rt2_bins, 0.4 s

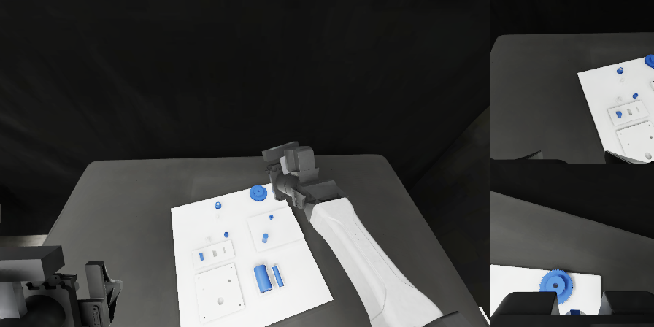R 607 -127 92, 70 23 -68, 33 -94 2, 8. L 341 243 228, 76 -2 -65, -3 -100 0, 74. Camera 269 -7 642, 63 -4 -77, -6 -100 1

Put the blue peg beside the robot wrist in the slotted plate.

0 101 163 129 120 134 123 255 128 128 128 128 128 128 1
